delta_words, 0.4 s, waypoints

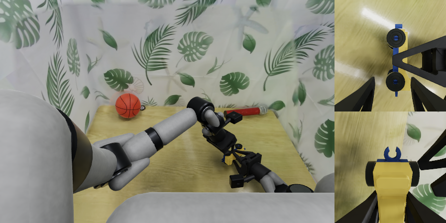R 271 587 336, -47 34 82, -16 -94 30, 30. L 231 546 343, 55 83 -2, 47 -33 -81, 46. Base. Camera 666, 1 72 70, 100 -1 0

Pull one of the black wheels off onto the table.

R tipaway 0 close 21 L right 5 down 13 near 5 tipaway 0 open 1 B500500500
